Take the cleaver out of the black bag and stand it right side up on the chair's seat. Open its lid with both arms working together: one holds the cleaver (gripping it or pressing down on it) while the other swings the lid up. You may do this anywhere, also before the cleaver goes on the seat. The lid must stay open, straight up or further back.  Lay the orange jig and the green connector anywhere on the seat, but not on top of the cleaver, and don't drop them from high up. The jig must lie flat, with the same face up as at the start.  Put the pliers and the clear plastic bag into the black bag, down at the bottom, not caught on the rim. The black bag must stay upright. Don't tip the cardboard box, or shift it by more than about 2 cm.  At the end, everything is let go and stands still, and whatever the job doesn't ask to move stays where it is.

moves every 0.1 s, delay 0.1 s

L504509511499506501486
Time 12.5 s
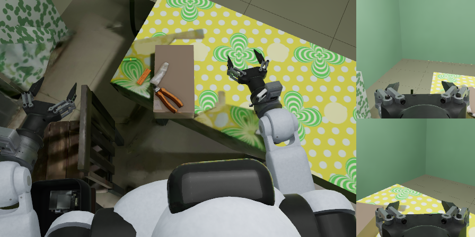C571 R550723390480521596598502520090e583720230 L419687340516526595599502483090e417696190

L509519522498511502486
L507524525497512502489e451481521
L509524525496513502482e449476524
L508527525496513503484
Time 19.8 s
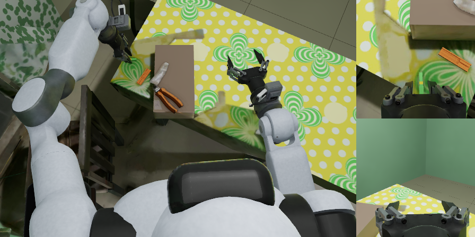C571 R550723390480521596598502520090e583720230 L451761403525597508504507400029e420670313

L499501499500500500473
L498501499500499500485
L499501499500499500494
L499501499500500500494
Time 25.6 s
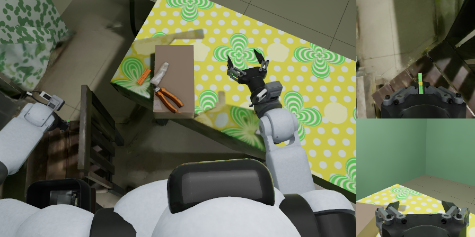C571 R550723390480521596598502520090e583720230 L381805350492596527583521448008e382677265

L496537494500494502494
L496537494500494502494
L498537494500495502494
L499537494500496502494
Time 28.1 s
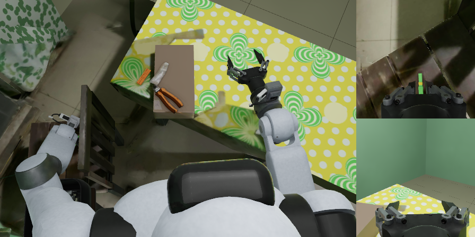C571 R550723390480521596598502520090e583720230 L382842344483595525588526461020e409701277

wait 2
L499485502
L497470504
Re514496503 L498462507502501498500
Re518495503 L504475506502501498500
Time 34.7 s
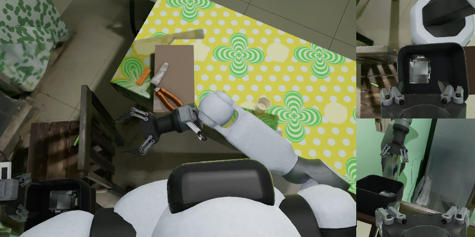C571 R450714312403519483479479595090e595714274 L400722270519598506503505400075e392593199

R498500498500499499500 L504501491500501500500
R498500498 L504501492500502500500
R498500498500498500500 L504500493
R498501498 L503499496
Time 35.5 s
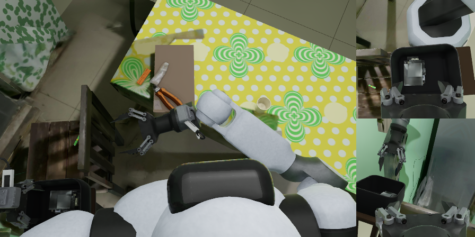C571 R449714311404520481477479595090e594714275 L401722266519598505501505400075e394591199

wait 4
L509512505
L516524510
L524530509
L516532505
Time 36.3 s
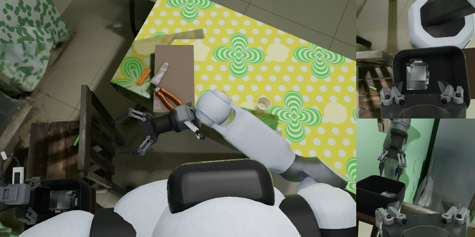C571 R449714311404520481477479595090e594714275 L404728269518598506501506400075e389595203

L511535502
L506536500e477520527
L503522498e486511519
L500518496
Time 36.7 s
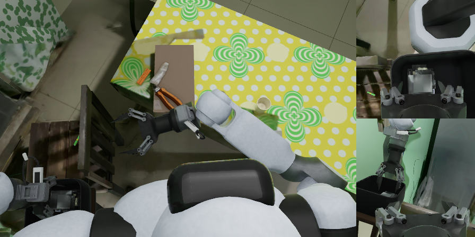C571 R449714311404520481477479595090e594714275 L409741271519598506501506400075e381603212

L499521498
L501519498
L500514496
L499512496
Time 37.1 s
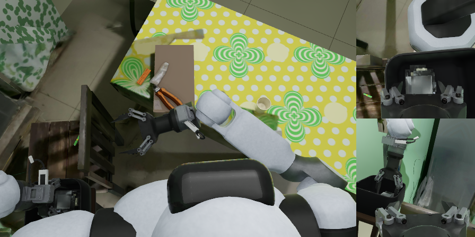C571 R449714311404520481477479595090e594714275 L409747270519598506501506400075e378606216

L500508492
L500503490
L500501492
L501501493
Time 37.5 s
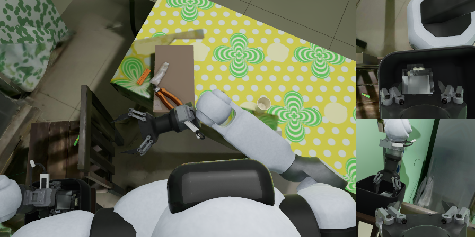C571 R449714311404520481477479595090e594714275 L409750268519598506501506400076e377607217

L501501492
L502500491
L501500497
L501500503
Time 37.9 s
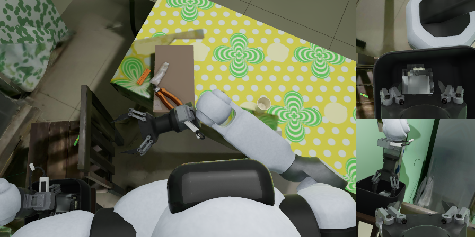C571 R449714311404520481477479595090e594714275 L409750266519598506501506400076e378606217

L500501503
L499501502
hold
hold
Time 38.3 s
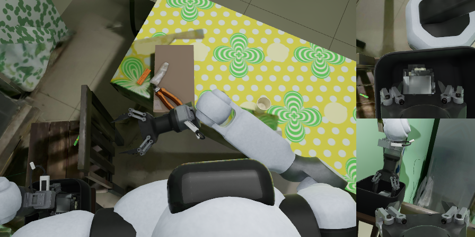C571 R449714311404520481477479595090e594714275 L409750267519598505501505400076e377607217

hold
L500506501
L500510501499501501500
L500510500
L501508500
L499508500
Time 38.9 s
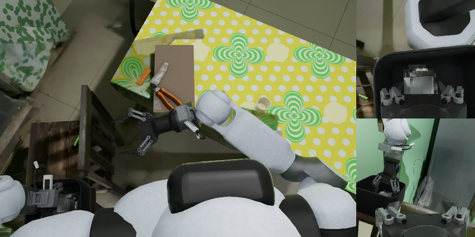C571 R449714311404520481477479595090e594714275 L409753268518598504500505400076e376610219

L500508499500501500500
L499507499
L500506499
L500504499
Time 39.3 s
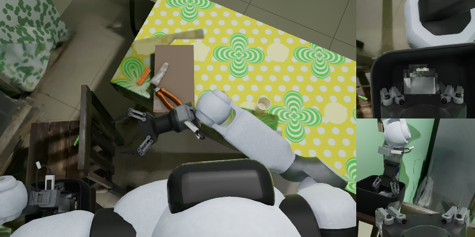C571 R449714311404520481477479595090e594714275 L409756268519598505499505400076e374612221

L500503498
L499502499500500500475
L500501499500500500475
L500500499500501500483
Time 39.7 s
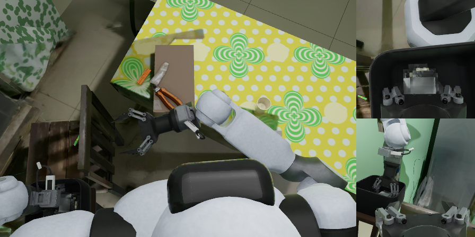C571 R449714311404520481477479595090e594714275 L409757268518598505499505400067e374613221

L500500499500501500487
L500500499500500500487
L500500499500500500487
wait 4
L498485499
L497470498500499499490
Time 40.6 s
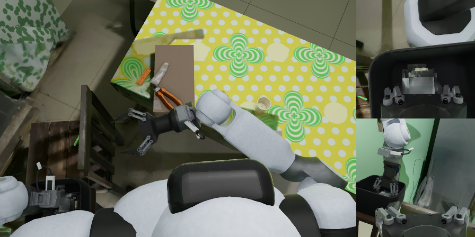C571 R449714311404520481477479595090e594714275 L409756268519598504499504400065e375611220

L496463501
L498475503501499499490
L499474503501498498490
L500467501501498497490
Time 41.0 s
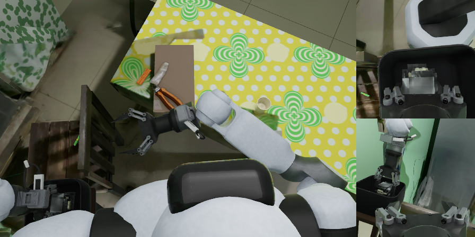C571 R449714311404520481477479595090e594714275 L407744267520598504501504400065e380602214

L497462503501497498490e523470486
L499474503e515479494
L499475502501499498490
L501468501501498496490
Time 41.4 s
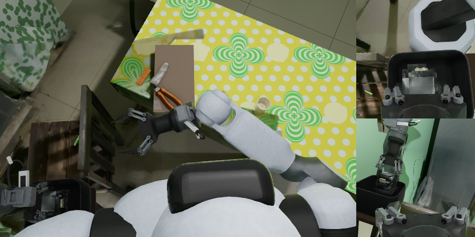C571 R449714311404520481477479595090e594714275 L407732267524597506504505400065e388593208

L497463503501497498490
L498476503
L502482515503498498490
L508480525505497496490
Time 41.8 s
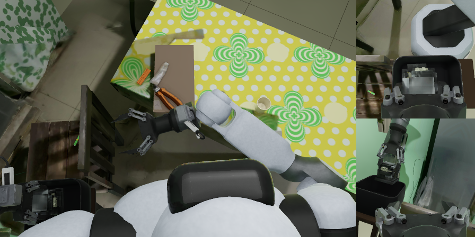C571 R449714311404520481477479595090e594714275 L407721267527596507508505400065e395587203

L503483522505498498490e505496498
R494502499 L504491525506497499490e498500503
R487503498 L508497532506496498490
R484504497 L512498536507497497490
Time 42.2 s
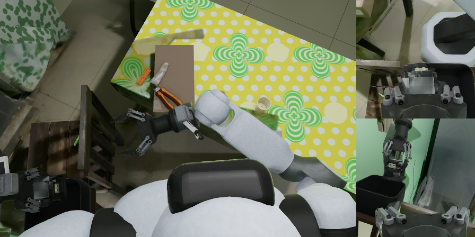C571 R448715310404520481477479595090e593714275 L409716277530594516514512402065e395587203

R485504498 L511498537508497497490
R485505498 L510497537507497498490
R485504498 L510497535507497498490
R490503499 L507497524505498498490
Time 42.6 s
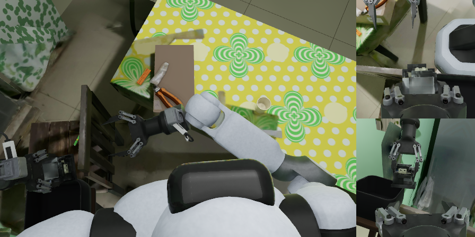C571 R441716309404520481477479595090e588716276 L414716290532591526519520404065e389593205

R490503499 L506498519504498498490
R488504499 L505498521504498499490
R487503498 L506497520504499499490e493505508
R490503499 L505497517504499499490e495503507
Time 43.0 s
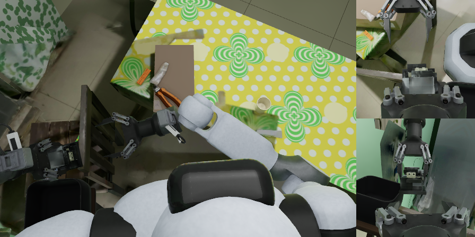C571 R437717309404520481477479595090e584717277 L417716298534589532523525406065e386597207

R495502500e502497507 L503499509
R495502500e502496508 L502499505
R494503500 L501499504
R492502498 L502498505
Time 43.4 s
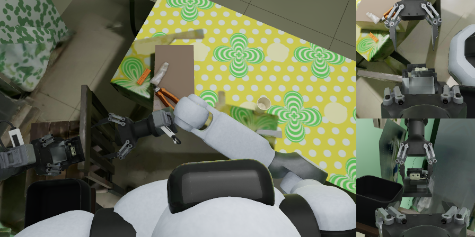C571 R434718309404520481477479595090e583716279 L417716301534588534523527407065e385597208

R492501499 L501498505
R493502499 L501499504
R493502500e500497508 L501499504501499499490
R495501500e502496509 L501499504
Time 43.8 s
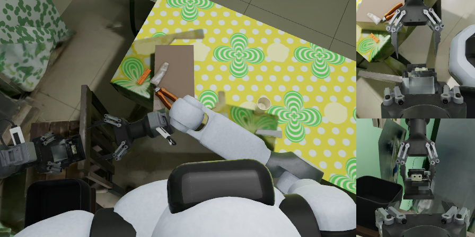C571 R431719308404520481477479595090e581717280 L418716302534588534524527407065e384598209

L501499502
L501498502
L501498502
L500498502
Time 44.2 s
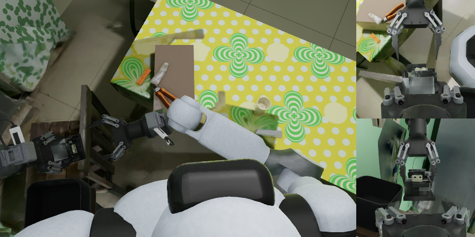C571 R430719308404520481477479595090e581716282 L418716302534587535525528407065e384598209

L500498502
L501498502
L501498502
L501498502
L501498502
L501498502
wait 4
R488502497
R478504494
R482503494
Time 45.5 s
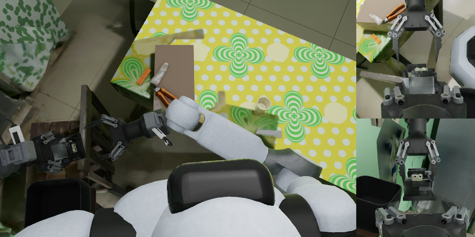C571 R427720308404519481477479595090e580716283 L418716303534587535525528407065e384598209

R487504496
R486505498e494497510
R485504496e494496512
R489504497
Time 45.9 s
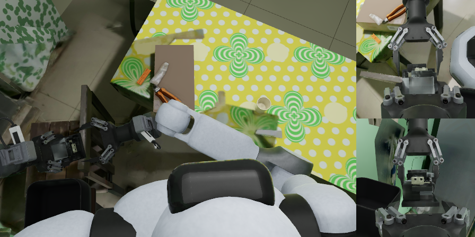C571 R421721306404519481477479595090e575716284 L418716303534587535525528407065e384598209

R493501497
R494501498
R493502499e499496509
R492502498e499495511
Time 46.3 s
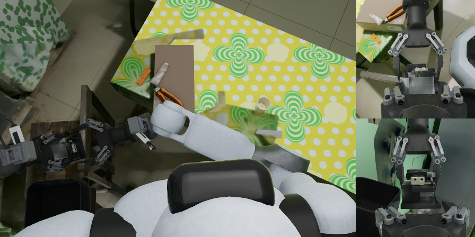C571 R418722306404519481477479595090e573716286 L418716303534587535525528407065e384598209

R494502498
R495502498
R494500498
R496500498500501500471e500497506
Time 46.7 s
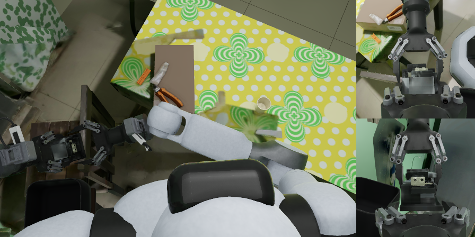C571 R416723305404520481477479595090e572715289 L418716303534587535525528407065e384598209

R498500499500501500471e502497506
R500501498501499500480
R500500500501499500487
R500500500500500500487
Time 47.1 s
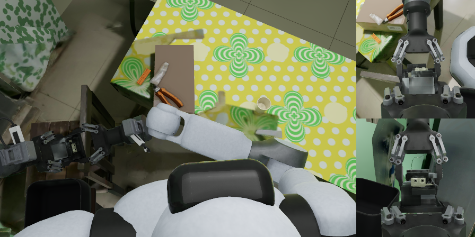C571 R415723305404519482478479595076e572714290 L418716303534587535525528407065e384598209

R500500500500500500487
hold
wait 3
L500500499500500500514
L500500499500500500512
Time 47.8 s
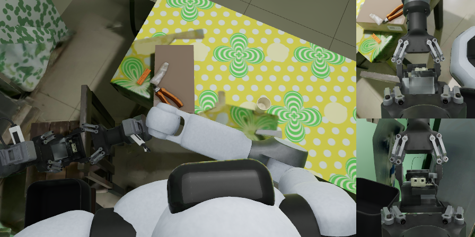C571 R415723305404519481477479595076e572714291 L418716303534587535525528407066e384598209

L499501500500500500509
R499496498 L498501500
R499496498 L498501500
R499496499 L498501499
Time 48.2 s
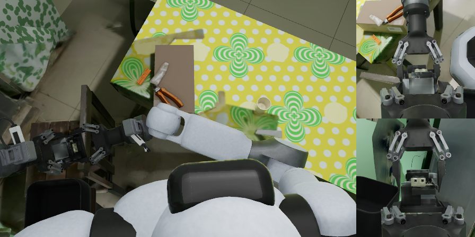C571 R415724305404520482478479595076e573714291 L419715303535587535524528407075e384598208

R499497499 L498501499
R499497499 L499491498
R499497499 L501482498
R499497499 L501482499
R499497499 L501488499
R499497499 L499495499
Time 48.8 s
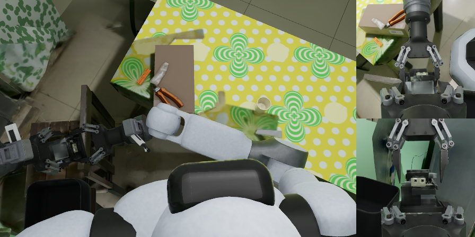C571 R415724305404520482477479595076e573714291 L419710302535587535524528407075e387596206

R499497499
R500498500
hold
hold
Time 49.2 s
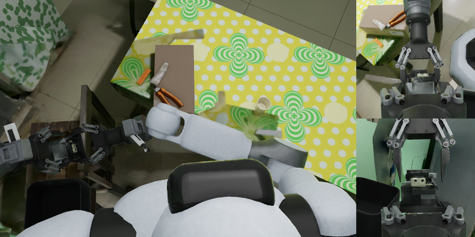C571 R415723305404520481477479595076e572714291 L419709302535587535524528407075e388595205

hold
L498499499500500501493
L497497499500500501493
L498498500500500500477
L500499501500500500481
L500500500500500500487
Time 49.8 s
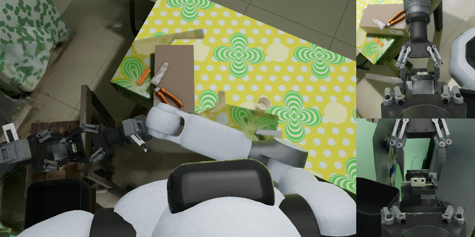C571 R415723305404519481477479595076e572714291 L419708302534587535524528407061e388595204

L501500500500500500494
L501500500500500500494
L501500500500500500494
L497494497501501498504
L494488495501501496500
R500502500 L490486493501501496500
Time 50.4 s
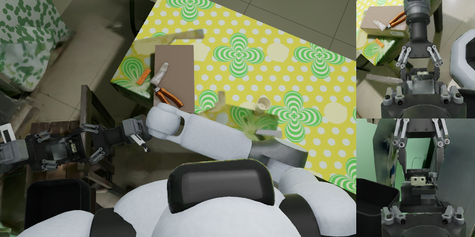C571 R415722304404519481477479595076e572714291 L418706301536586536524528407057e389594203

R500505502 L487487493501500496500
R501505502 L484489493501500496500
R501505502 L482491494501500496500
R501505502 L480494494501500497500
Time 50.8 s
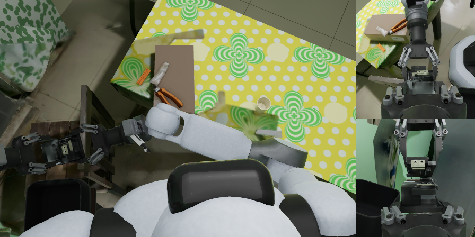C571 R415722304404518481477479595076e572714291 L414701299543583536524528407057e392593200

R501504502 L479496494501500497500
R501503501 L478498494501500496500
R500502501 L477499494501500496500
R500502501 L477502494501500497500
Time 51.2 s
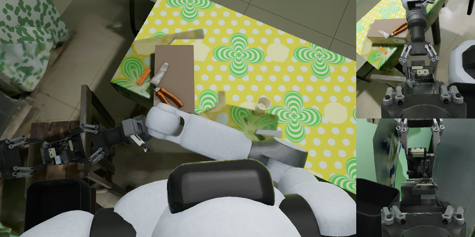C571 R415722304404519481477479595076e572714291 L408700297549579537524528407057e392593199

L476504495501500497500
L477507496501500496500
L479509497500499497500
L484507497
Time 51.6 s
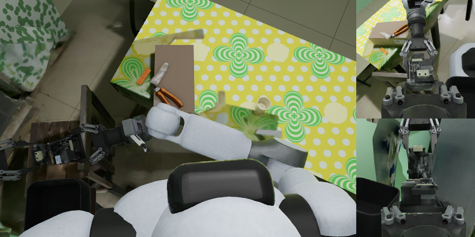C571 R415723305404520481477479595076e572714291 L400701295554575537524529407057e390596200

L488506498500500499500e494515496
L489507498500500498500e493519495
L489507499501500498500
L490506499
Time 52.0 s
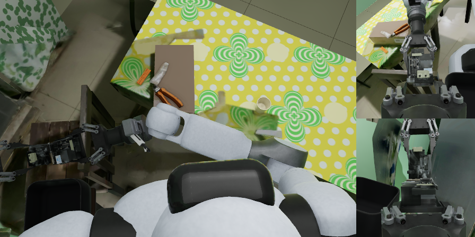C571 R415723305404520482477479595076e572714291 L397703295557573538525528407057e387601200

L492505499
L492505499500499499500e496515495
L491506499e495519495
L491507500500499499500
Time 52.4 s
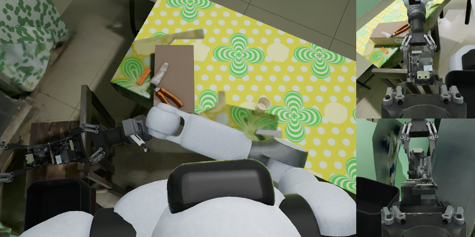C571 R415723305404520482477479595076e572714291 L395705295558572538525529407057e386605200

L494505500500499499516
L496502499499500500516
L499500500500500500512
hold
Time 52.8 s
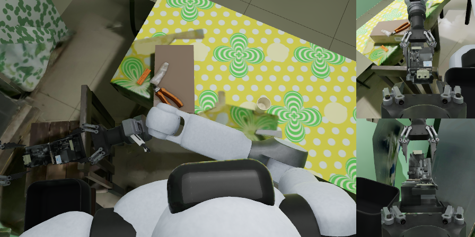C571 R415723305404520481477479595076e572714291 L393706294558572538525528407070e385607200

hold
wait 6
L510504504497498508506
L520508508495496515506
L531505509495498517510
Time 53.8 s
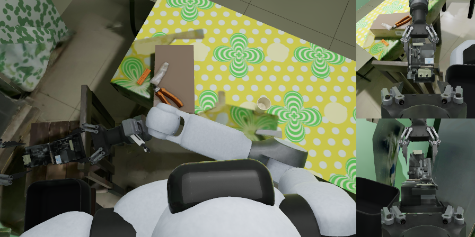C571 R415723305404519481477479595076e572714291 L394708296551577538527528408075e386606199

L532506508495498517507
L531507508495498516510
L530510508495498516507
L525515508497499511506
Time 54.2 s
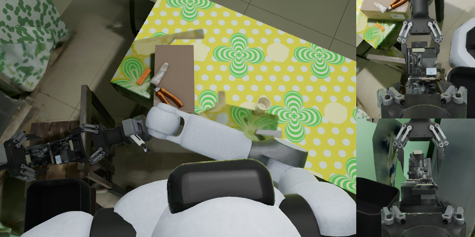C571 R415723305404519481477479595076e572714291 L404711299526590534526528407086e388603198

L521516507498501506500
L511514504498500504500
L508511504
L505511503
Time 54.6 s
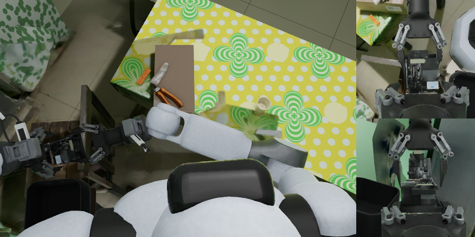C571 R415723305404519481477479595076e572714291 L411716302518593533524528407089e383605204

L503511502e494500511
L501510501e496499509
L501508501
L501507502
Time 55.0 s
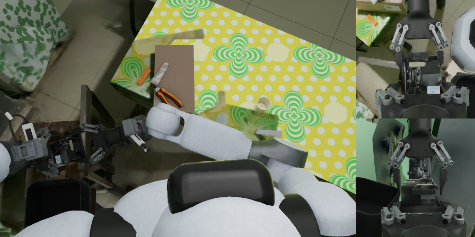C571 R415723305404519481477479595076e572714291 L413720303518593532523528407089e381606208

L500506501
L500506501
L500506501
L500504500500500500472
